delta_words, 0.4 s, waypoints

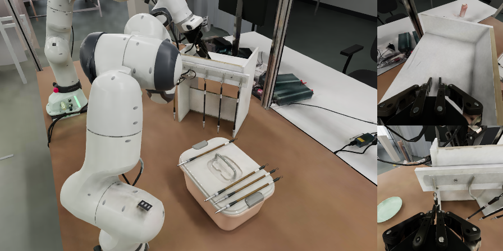R -76 616 1113, 33 65 69, 90 1 -43, 7. L 92 544 1210, 51 86 -7, -12 -1 -99, 23. Camera 878, 0 62 79, 100 1 0

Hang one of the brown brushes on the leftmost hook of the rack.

R down 1 near 4 tipaway 0 close 7 L right 1 down 30 away 4 tipleft 1 open 1
